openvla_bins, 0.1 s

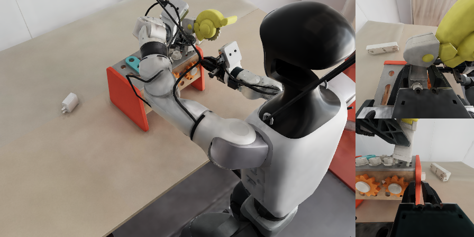R 76 -169 972, -71 -46 54, 70 -55 45, 12. L 29 -224 924, 60 -11 79, 70 55 -45, 33. Camera 780, 0 -62 -78

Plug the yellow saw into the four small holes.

128 128 128 128 128 128 0 129 128 129 128 128 128 57
